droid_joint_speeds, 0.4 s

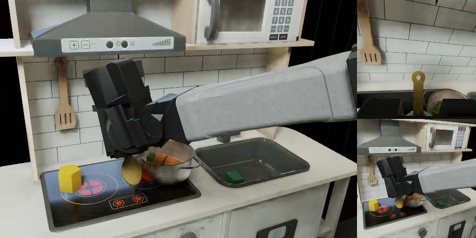R joints 36 97 74 -5 44 10, 438 177 84, 92 -20 -33, -15 -98 16, 13. Camera -120 346 378, 83 -41 -38, -43 -90 5

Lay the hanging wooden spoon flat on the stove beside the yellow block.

[-0.08, 0.19, 0.46, -0.92, -0.41, 0.31, 1.00]
